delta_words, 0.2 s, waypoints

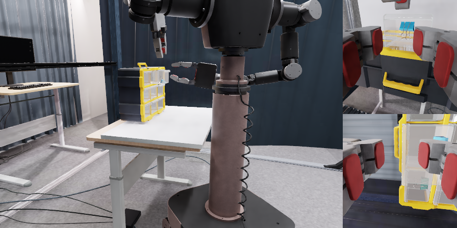R 7 61 1441, -96 -14 24, -14 99 2, 53. L -58 -32 1423, 10 94 32, -31 33 -89, 50. Camera 355, 0 23 97, 100 0 0

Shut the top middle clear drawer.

R left 11 down 2 away 3 tipaway 0 L tipaway 0 close 1
